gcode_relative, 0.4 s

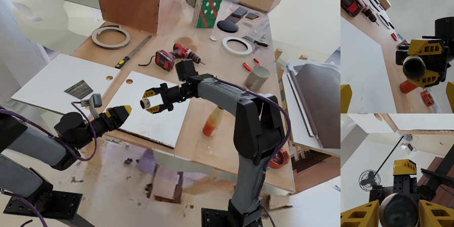R 339 37 170, -17 88 -44, -67 -43 -61, 36. L 294 117 163, 79 -62 1, -37 -47 80, 92. Camera -119 -17 706, 62 -5 -78, 8 -99 13

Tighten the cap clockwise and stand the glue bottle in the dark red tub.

T1 G91 G1 X5.4 Y-41.8 Z16.4 A-0.6 B-10.8 C0.8 S20.3
T2 G91 G1 X8.3 Y-23.7 Z-5.9 A4.3 B-3.1 C-5.1 S92.7
